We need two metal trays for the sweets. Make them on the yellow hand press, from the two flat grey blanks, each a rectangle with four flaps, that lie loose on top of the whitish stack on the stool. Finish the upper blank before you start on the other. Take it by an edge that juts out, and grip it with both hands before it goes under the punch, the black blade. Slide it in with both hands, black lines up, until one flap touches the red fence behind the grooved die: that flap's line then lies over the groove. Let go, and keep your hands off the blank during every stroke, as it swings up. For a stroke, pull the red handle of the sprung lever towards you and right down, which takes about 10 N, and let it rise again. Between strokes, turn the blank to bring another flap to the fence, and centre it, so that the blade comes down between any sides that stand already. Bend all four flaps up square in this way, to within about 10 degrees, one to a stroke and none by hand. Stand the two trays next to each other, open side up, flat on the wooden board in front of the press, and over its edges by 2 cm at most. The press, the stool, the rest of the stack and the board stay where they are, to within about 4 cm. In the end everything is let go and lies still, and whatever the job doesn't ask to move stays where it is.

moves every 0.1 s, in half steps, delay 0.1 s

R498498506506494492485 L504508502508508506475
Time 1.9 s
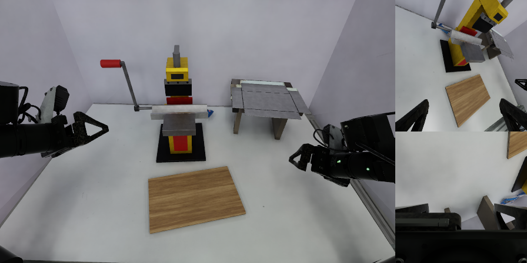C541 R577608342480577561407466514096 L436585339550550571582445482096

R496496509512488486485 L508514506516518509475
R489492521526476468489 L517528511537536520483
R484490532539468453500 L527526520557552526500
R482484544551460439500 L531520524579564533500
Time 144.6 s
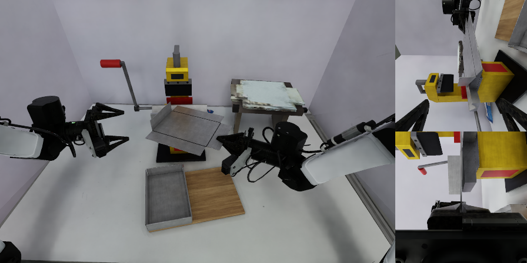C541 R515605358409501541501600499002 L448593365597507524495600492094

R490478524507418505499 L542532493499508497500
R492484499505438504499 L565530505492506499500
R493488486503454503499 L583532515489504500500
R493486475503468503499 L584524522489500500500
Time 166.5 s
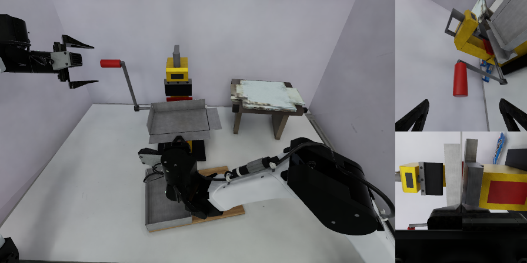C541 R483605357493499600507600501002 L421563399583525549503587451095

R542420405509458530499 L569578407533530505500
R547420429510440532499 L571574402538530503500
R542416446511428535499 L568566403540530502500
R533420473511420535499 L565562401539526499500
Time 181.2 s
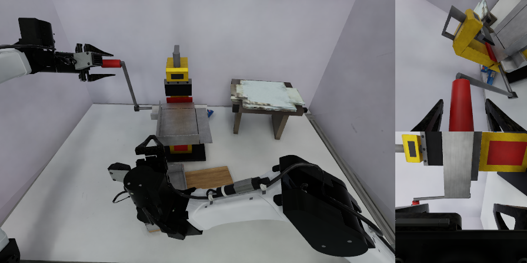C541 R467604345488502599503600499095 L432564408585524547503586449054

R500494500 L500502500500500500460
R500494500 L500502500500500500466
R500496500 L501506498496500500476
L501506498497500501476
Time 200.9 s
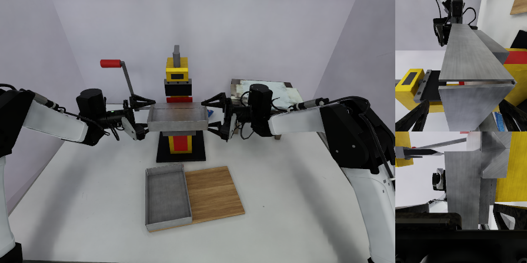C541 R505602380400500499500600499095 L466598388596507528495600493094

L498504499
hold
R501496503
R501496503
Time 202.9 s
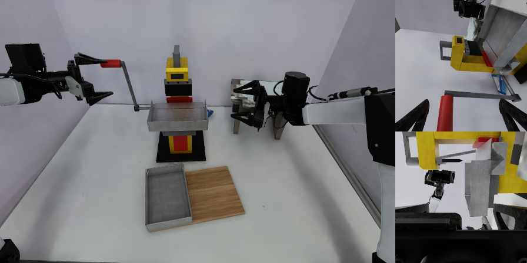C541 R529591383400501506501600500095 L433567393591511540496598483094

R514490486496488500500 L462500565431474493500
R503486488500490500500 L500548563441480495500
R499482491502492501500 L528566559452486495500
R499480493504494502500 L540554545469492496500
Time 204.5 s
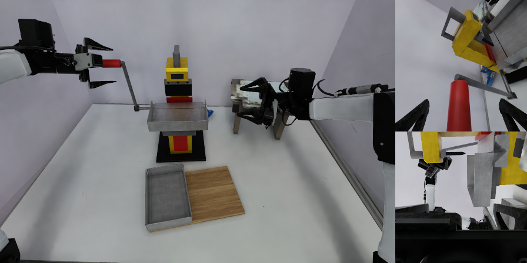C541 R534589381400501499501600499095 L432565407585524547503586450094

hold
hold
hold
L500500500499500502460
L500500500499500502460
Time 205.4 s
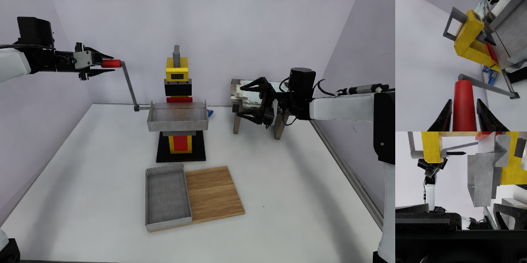C541 R534588381400501499501600499095 L432563408585524547503587451030

L500506496498500499476
L500506496497500501476
L500508496497500501476
L501512477
L503516456
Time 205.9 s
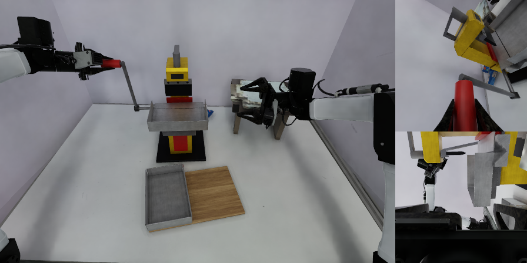C541 R534589381400501499501600499095 L432563408585524547503587451025

L504530422
L506540401
L505550398
L506552407
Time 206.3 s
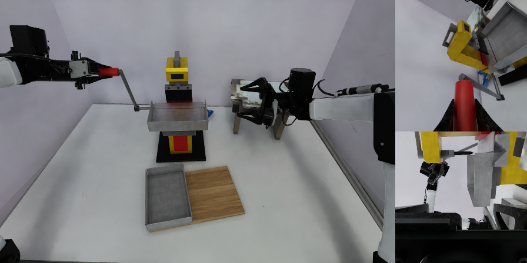C541 R534589381400501500501600498095 L433567396585524547503586450025

L504556417
L505560420
L505572420
L505584415
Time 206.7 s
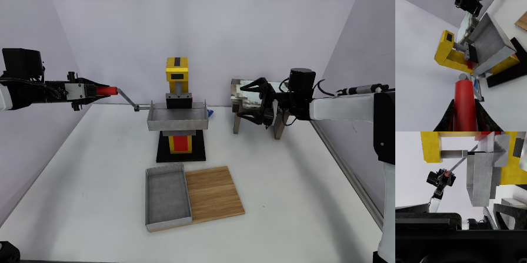C541 R534589381400501500501600498095 L433575383585524548503587452025

L505612405
L504628406492504499490
L504642417491504496490
L504650428490504498490
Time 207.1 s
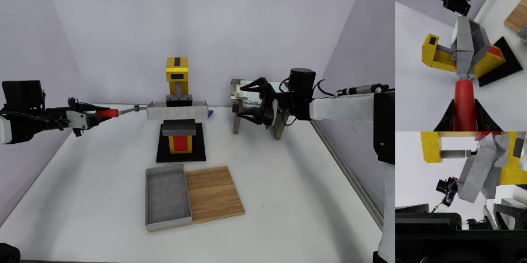C541 R534589381400501500501600498095 L434587374584523550503589455025

L501652444490504498490
L501660455484506496490
L501656466482506497490
L501648477480504496490
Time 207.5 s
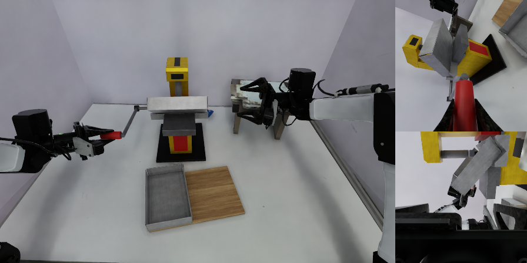C541 R534589381400501500501600498095 L434603367584520551503591459025

L500614478479502498490
L500614478465496501490
L498612478454492501490
L498612480447488502490
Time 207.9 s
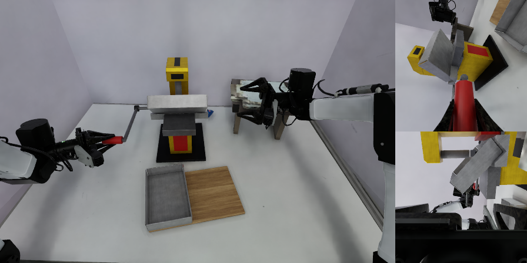C541 R534589381400501500501600498095 L435607366588511547502596474025

L496612479445488501490
L498612480445488501490
L496614479445488501490
L498612480444488500490
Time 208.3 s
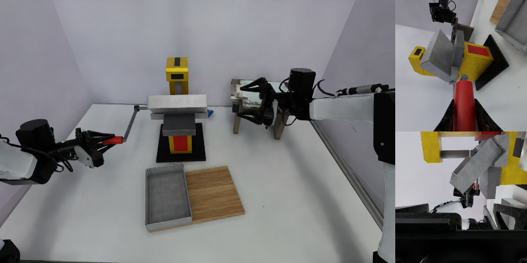C541 R534589381400501500501600498095 L435607366588510547502597476025

L498612480444488500490
L498614478441488502490
L498614480441488502490
L496614479441488502490
L496614479441488502490
L496614479441488502490
L498614478441488502490
L500500500500500500490
hold
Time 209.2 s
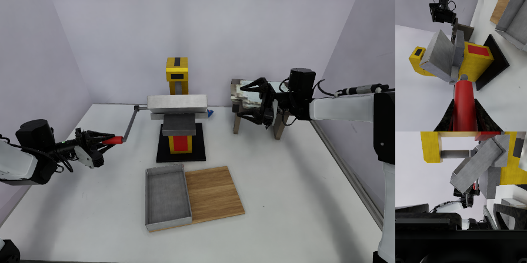C541 R534589381400501500501600498095 L435607366588510547501597476025

L500508500
L500512500494500500490
L499508493461492499490
L499502487428486501490
L498454499433486500490
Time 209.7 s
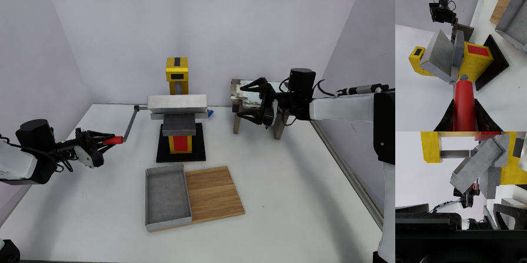C541 R534589381400501500501600499095 L435607367587512547502596472025

L495416511448490500490
L495406528461494499490
L495412539466496499490
L493414558472498499490
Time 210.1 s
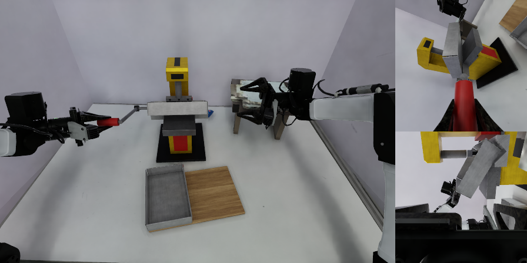C541 R534589381400501500501600499095 L434591371585520548503590457025

L492406577478498500490
L491414594485500500490
L492428603485500500490
L492450603487500499490
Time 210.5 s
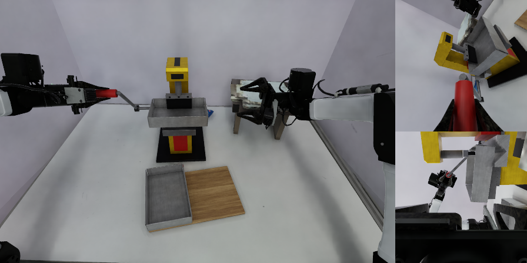C541 R534589381400501500501600499095 L433574385585523548503588453025

L492464603487500499490
L493482590487500499490
L493494579487500501490
L495508554487500499490
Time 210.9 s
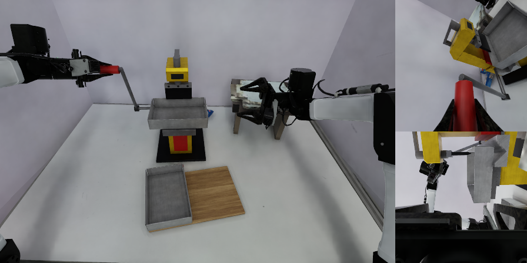C541 R534589381400501500501600499095 L432565400585523548503588453025

L496514535487500499490
L498520514489500500490
L497520507489500500490
L498520504489500500490
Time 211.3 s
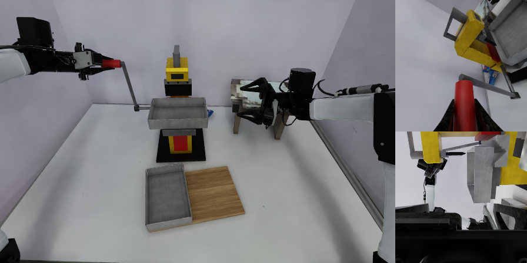C541 R534589381400501500501600499095 L432563407585523548503587452025

L498520504489500500490
L498522506491500501490
L498520506491500501490
L498520504494500500490
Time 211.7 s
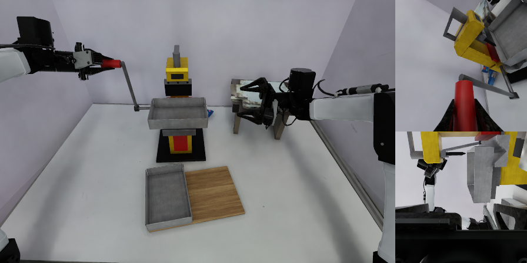C541 R534589381400501500501600499095 L432563407585524547503587450025

L498520504494500500490
L499520502
L499520502
L499520502
L499518502
L499518502
L499518502
L499518502
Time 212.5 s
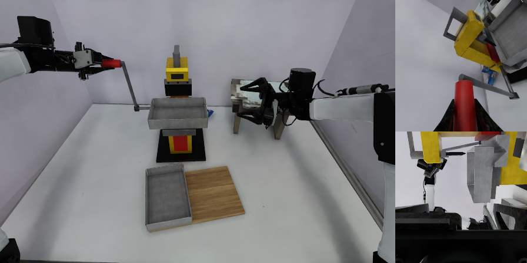C541 R534589381400501500501600499095 L432563408585524547503587450025

L499518502
L499518502
L497518501494498500490
L499516502494498500540
L499516502494498500540
L499514502494498500540
L500474500506500500510
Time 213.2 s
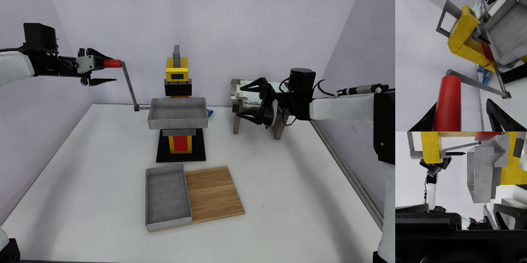C541 R534589381400501500501600499095 L432569408585526546504583445060

L489448495514500502505
L477444497515500500500
L451438499517500501500
L426434502515500500500
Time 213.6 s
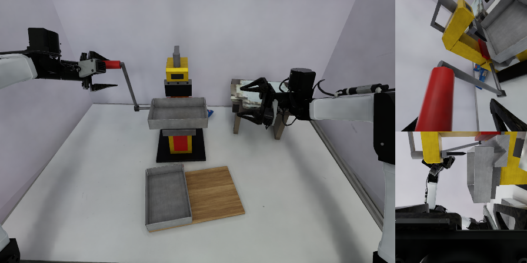C541 R534589381400501500501600499095 L431573409585529545503581442070

L427430476516502498500
L443428448516504498500
L493420406510504496500
L533406377509504495500
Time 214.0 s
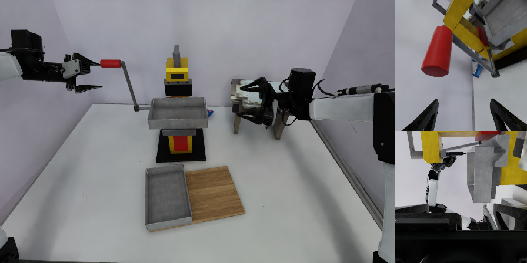C541 R534589381400501500501600499095 L417575410582531548506579439070

L564394373492492492500
L577386387482480492500
L586410417458464491500
L592446439440452488500
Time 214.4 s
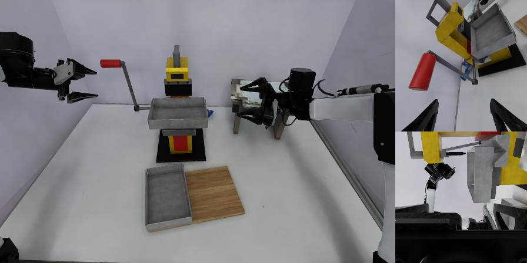C541 R534589381400501500501600499095 L422574392580537547512567427070

L582472465427436487500
L569484479424424486500
L561480493429412488500
L554468505437404489500
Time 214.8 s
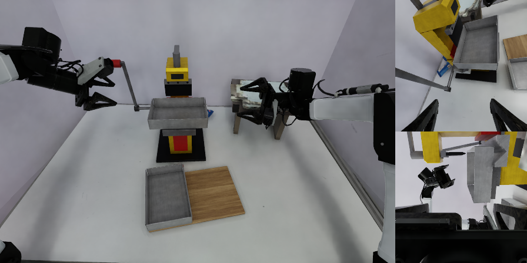C541 R534589381400501500501600499095 L437582383569557544531532410070

L550458525450396490500
L549462540459390489500
L542478550466382488500
L536482554474376489500
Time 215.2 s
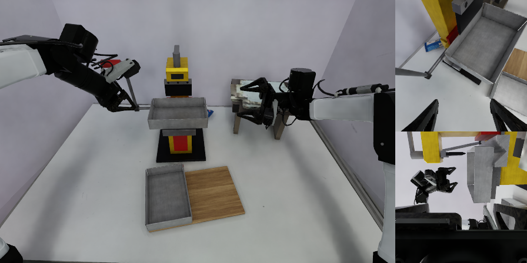C541 R534589381400501500501600499095 L445589382547576545566504425070

L530478562490374487500
L526472567504372486500
L519472564514384488500
L513470562520398489500
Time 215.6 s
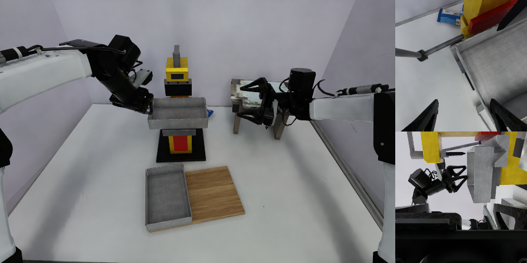C541 R534589381400501500501600499095 L451600385517587547595499468070

L508470553521426491500
L507470546520450493500
L512464540522470494500
L516470535520482493500
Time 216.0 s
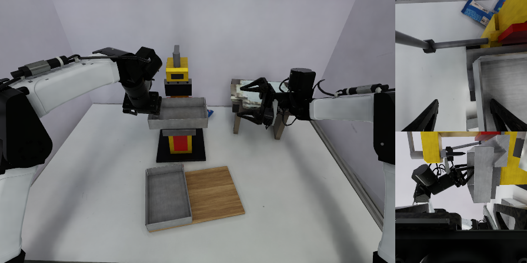C541 R534589381400501500501600499095 L452606389497588547600503500070

L521476528518488494500
L522480524518492494500
L521480524516494494500
L520480519516496494500
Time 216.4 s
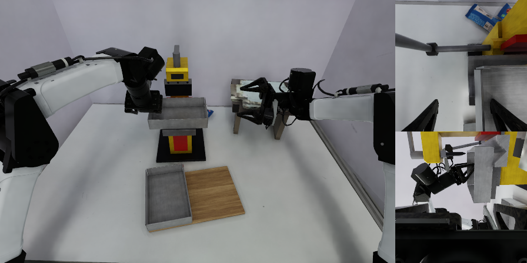C541 R534589381400501500501600499095 L452606391495587549600503505070

L519480521516496494500
L520480519516496494500
L520480519516496494500
L519480521516496494500
L516482520513498495500
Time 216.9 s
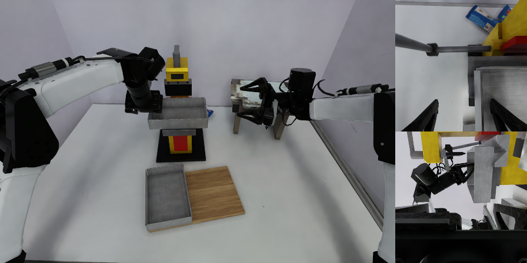C541 R534589381400501500501600499095 L452606391494587550600503507070

L513482516511498494500
L509482510509500495500
L507482505506500496500
L505482504
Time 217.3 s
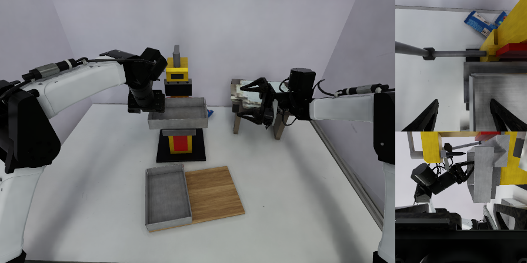C541 R534589381400501500501600499095 L454607393495585553600501508070

L502482501
L502482501
L502484501
L502484501
L502484501
L502484501
L502484501
L501484503
L502486501
L500488500
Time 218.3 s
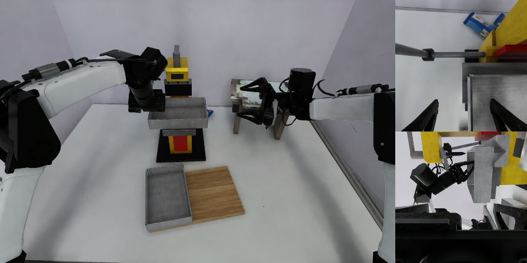C541 R534589381400501500501600499095 L454606393495584553600501507070

L498494499
L498496499
L499496497
L499496497
L498496499
L499496497
L499496497
L498496499
L498496499
L499496497
L498496499500500500460
L498496499500500500460
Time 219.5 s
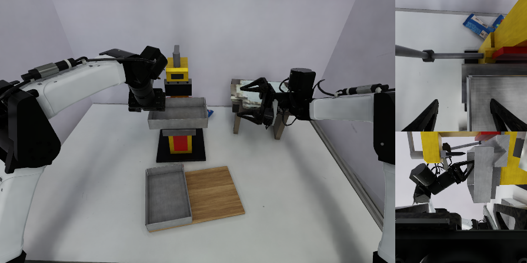C541 R534589381400501500501600499095 L455605394496584554600501507063

L498496499500500500460
L500496500500500500468
L500496500501500498474
L500496500501500498492
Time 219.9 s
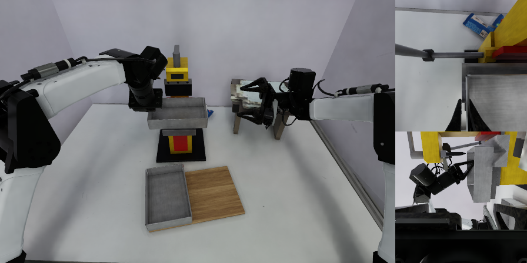C541 R534589381400501500501600499095 L454605393496584553600501507009

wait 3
L501496498
L504488495
L504474480
L505462467
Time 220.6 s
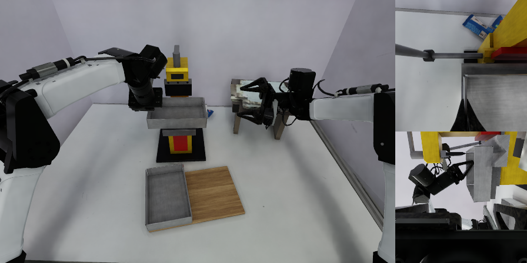C541 R534589381400501500501600499095 L455605393496584554600500508002

L508450445
L510438428
L529434415505506498499
L544436410508512497499
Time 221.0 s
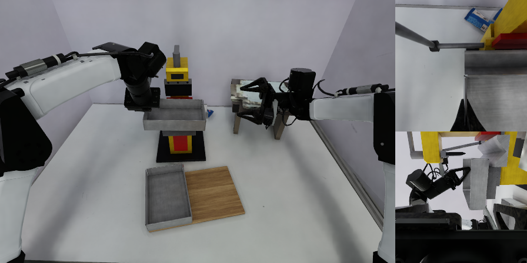C541 R534589381400501500501600499095 L454602387494586551600502507002

L576454417509530495499
L599476422506544496499
L624496437504560495499
L645506448503574493499
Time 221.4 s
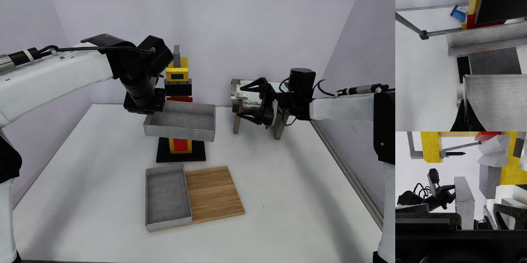C541 R534589381400501500501600499095 L463593371502585552599503490002

L654516462504582491499
L657522470505588489499
L655542480502590490499
L658562485502594490499
